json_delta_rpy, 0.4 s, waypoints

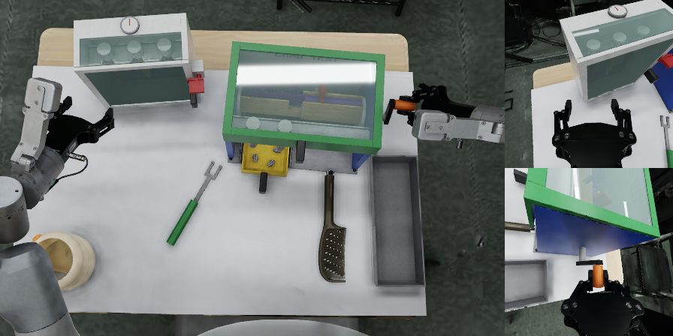R 488 -237 152, 43 61 -67, 87 -7 49, 17. L 468 331 172, 78 -21 -58, -27 -96 -1, 69. Camera 176 40 1036, 22 0 -98, 1 -100 0

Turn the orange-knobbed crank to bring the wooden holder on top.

{"right": {"position": {"x": -12.2, "y": 1.4, "z": 1.8}, "rotation": {"roll": 0.0, "pitch": 0.3, "yaw": 0.2}, "grip": 0.17}}
